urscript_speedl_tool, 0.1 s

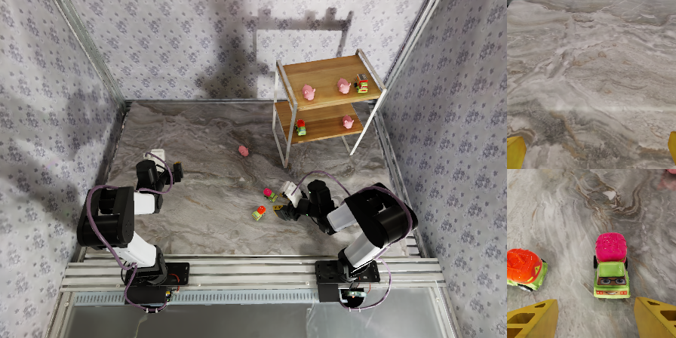R 95 928 411, -76 51 41, 50 4 87, 51. L -335 889 542, -6 48 87, 100 1 6, 93. Camera 959, 0 86 51, 100 0 0

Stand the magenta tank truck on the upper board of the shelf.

speedl(in_tool([-0.026, 0.002, 0.043, 0.00, 0.00, 0.00]), a=5) # right
rq_move(112) # right
speedl(in_tool([0.000, 0.000, 0.000, 0.00, 0.00, 0.00]), a=5) # left
rq_move(0) # left
